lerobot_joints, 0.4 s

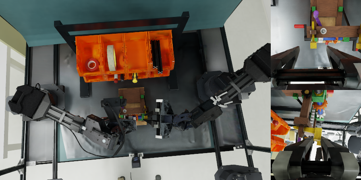R joints 34 -7 21 -44 49 -120, -143 -63 253, 16 70 -69, -99 11 -11, 13. L joints -28 21 -29 21 106 -114, -141 60 268, 37 -2 -93, -1 -100 2, 55. Camera -198 -10 1043, 22 -1 -98, -8 -100 0
{"right_j1.pos": 33.9, "right_j2.pos": -7.2, "right_j3.pos": 21.5, "right_j4.pos": -43.9, "right_j5.pos": 48.9, "right_j6.pos": -119.8, "right_grip.pos": 22, "left_j1.pos": -28.5, "left_j2.pos": 21.5, "left_j3.pos": -28.8, "left_j4.pos": 21.1, "left_j5.pos": 106.4, "left_j6.pos": -114.1, "left_grip.pos": 97}

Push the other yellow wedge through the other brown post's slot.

{"right_j1.pos": 33.1, "right_j2.pos": -7.7, "right_j3.pos": 22.2, "right_j4.pos": -43.6, "right_j5.pos": 48.2, "right_j6.pos": -120.5, "right_grip.pos": 0, "left_j1.pos": -28.5, "left_j2.pos": 21.5, "left_j3.pos": -28.8, "left_j4.pos": 21.1, "left_j5.pos": 106.4, "left_j6.pos": -114.1, "left_grip.pos": 100}
